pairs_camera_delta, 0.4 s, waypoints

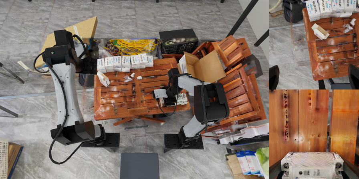R 175 70 940, -32 50 81, -17 -87 47, 71. L -232 -97 705, 1 2 100, 100 2 -1, 98. Camera 883, 0 -46 -89

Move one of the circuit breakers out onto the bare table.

R: position x=+0 y=+0 z=+0 grip=-8 | L: position x=+0 y=+0 z=+0
